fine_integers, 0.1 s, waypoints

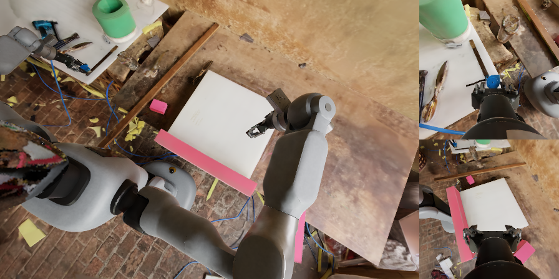R 438 -415 383, 13 28 -95, 91 -42 0, 101. L 436 665 95, 27 -18 -95, -51 -86 2, 54. Camera 140 -359 1072, 23 12 -97, 44 -90 0
43818,-41473,38286,-24773,-15904,-3901,10109,43587,66512,9481,28962,-7938,4745,5426

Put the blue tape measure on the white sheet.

43806,-41479,38279,-24749,-16033,-3854,10176,44152,71596,9385,30098,-4739,4811,1324
